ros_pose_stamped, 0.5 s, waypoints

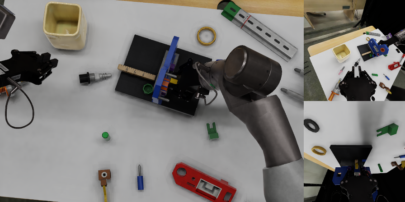R 411 -32 64, 11 50 -86, -98 21 0, 20. L 404 232 157, 49 -56 -67, -54 -80 27, 16. Camera 149 -7 1087, 20 2 -98, 10 -99 0
right_pose: {position: {x: 0.4109, y: -0.0317, z: 0.0643}, orientation: {x: -0.605, y: 0.752, z: 0.165, w: 0.205}}
right_gripper: {position: 0.0202}
left_pose: {position: {x: 0.4042, y: 0.2318, z: 0.1575}, orientation: {x: 0.888, y: -0.219, z: 0.332, w: 0.232}}
left_gripper: {position: 0.0157}

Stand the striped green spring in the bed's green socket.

right_pose: {position: {x: 0.4078, y: -0.0464, z: 0.0874}, orientation: {x: -0.605, y: 0.752, z: 0.165, w: 0.204}}
right_gripper: {position: 0.0206}
left_pose: {position: {x: 0.3686, y: 0.1977, z: 0.1084}, orientation: {x: 0.844, y: -0.305, z: 0.375, w: 0.231}}
left_gripper: {position: 0.0288}
